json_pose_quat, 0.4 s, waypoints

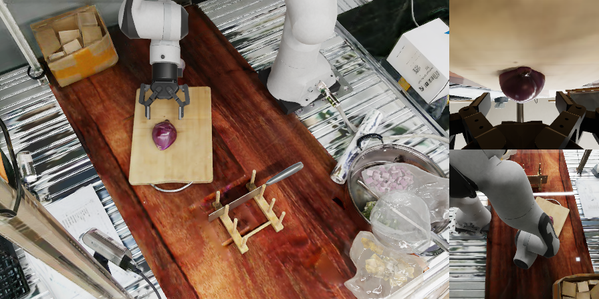R 406 -63 57, 42 76 -50, -87 49 0, 85. Camera 578 556 1000, -25 -41 -88, -87 49 2
{"arm": {"position": [0.406, -0.063, 0.057], "rotation": [0.432, -0.437, 0.748, 0.253], "gripper": 0.085}}

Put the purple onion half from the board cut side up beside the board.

{"arm": {"position": [0.423, -0.036, 0.037], "rotation": [0.432, -0.436, 0.749, 0.250]}}
